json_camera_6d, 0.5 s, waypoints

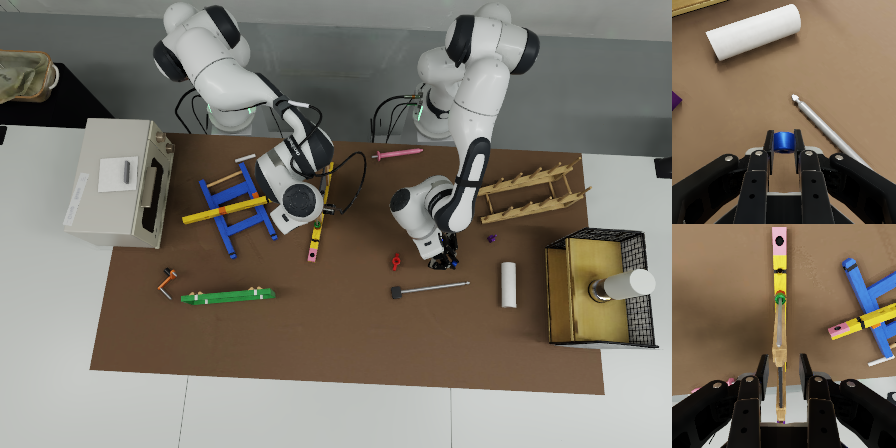R -67 -46 1274, 4 2 100, -98 -17 4, 32. L 365 122 1411, 58 56 60, -54 81 -23, 21. Camera 1449, 0 -27 -96
{"right": {"position": [-0.067, -0.046, 1.274], "rotation": [-0.172, 0.985, -0.014, -0.984, -0.171, 0.040], "gripper": 0.032}, "left": {"position": [0.365, 0.122, 1.411], "rotation": [0.610, 0.188, -0.770, -0.541, 0.809, -0.231], "gripper": 0.021}}

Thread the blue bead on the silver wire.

{"right": {"position": [-0.097, -0.028, 1.247], "rotation": [-0.360, 0.932, -0.039, -0.931, -0.356, 0.074], "gripper": 0.046}, "left": {"position": [0.308, 0.084, 1.347], "rotation": [0.698, 0.404, -0.591, -0.598, 0.783, -0.171], "gripper": 0.000}}
